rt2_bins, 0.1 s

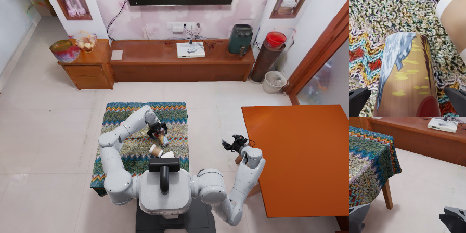R 354 -397 183, 75 34 -57, 40 -92 -1, 79. L 440 65 61, -20 -26 -94, -47 87 -14, 79. Camera -163 -47 1362, 51 0 -86, -1 -100 -1

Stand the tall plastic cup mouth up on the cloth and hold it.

0 128 128 128 128 128 128 0 127 127 123 128 128 128 0
